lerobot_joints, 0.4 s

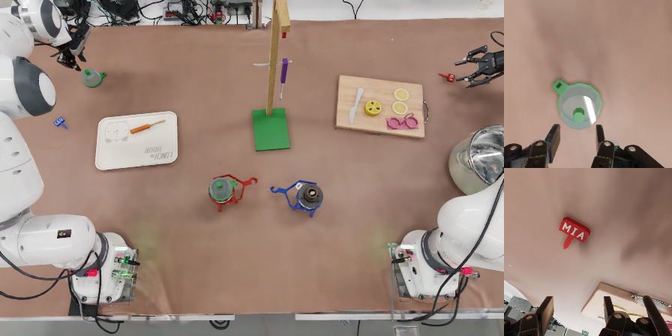R joints -29 59 -11 -62 55 92 27, 665 -767 84, 18 75 -63, -95 -3 -30, 56. L joints 4 43 11 -80 -5 124 118, 708 705 102, -2 4 -100, -97 23 3, 40. Camera -92 24 1045, 36 1 -93, 0 -100 -1
{"right_j1.pos": -29.4, "right_j2.pos": 59.3, "right_j3.pos": -11.4, "right_j4.pos": -62.1, "right_j5.pos": 55.1, "right_j6.pos": 91.5, "right_j7.pos": 27.0, "right_grip.pos": 66, "left_j1.pos": 3.9, "left_j2.pos": 43.1, "left_j3.pos": 10.7, "left_j4.pos": -79.6, "left_j5.pos": -5.1, "left_j6.pos": 123.6, "left_j7.pos": 118.1, "left_grip.pos": 47}

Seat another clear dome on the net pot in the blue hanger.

{"right_j1.pos": -31.8, "right_j2.pos": 62.6, "right_j3.pos": -12.4, "right_j4.pos": -57.7, "right_j5.pos": 59.1, "right_j6.pos": 93.0, "right_j7.pos": 45.1, "right_grip.pos": 66, "left_j1.pos": 5.1, "left_j2.pos": 42.1, "left_j3.pos": 9.8, "left_j4.pos": -79.2, "left_j5.pos": -7.0, "left_j6.pos": 122.4, "left_j7.pos": 118.7, "left_grip.pos": 47}
